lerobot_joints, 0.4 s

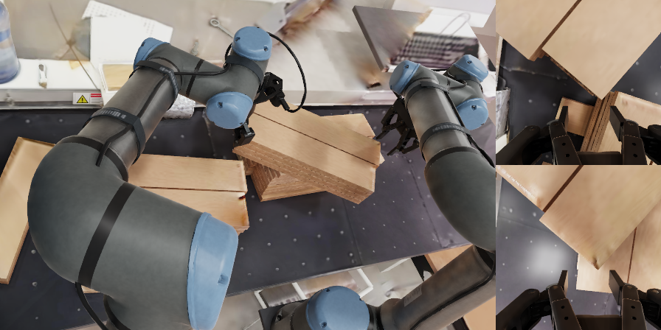R joints -119 -100 -94 -82 97 -130, 409 -649 219, -3 16 -99, 99 17 0, 53. L joints -122 -110 -85 -67 82 47, 467 -188 217, 3 -19 -98, -98 -17 0, 53. Camera -100 216 1007, 47 -41 -78, -27 -91 32
{"right_j1.pos": -119.5, "right_j2.pos": -100.0, "right_j3.pos": -94.3, "right_j4.pos": -81.7, "right_j5.pos": 97.0, "right_j6.pos": -130.4, "right_grip.pos": 60, "left_j1.pos": -122.0, "left_j2.pos": -110.0, "left_j3.pos": -85.2, "left_j4.pos": -67.3, "left_j5.pos": 82.0, "left_j6.pos": 46.8, "left_grip.pos": 61}

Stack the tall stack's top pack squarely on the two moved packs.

{"right_j1.pos": -129.0, "right_j2.pos": -100.6, "right_j3.pos": -95.2, "right_j4.pos": -84.5, "right_j5.pos": 108.4, "right_j6.pos": -120.6, "right_grip.pos": 60, "left_j1.pos": -114.0, "left_j2.pos": -112.8, "left_j3.pos": -85.0, "left_j4.pos": -65.6, "left_j5.pos": 67.0, "left_j6.pos": 72.8, "left_grip.pos": 60}
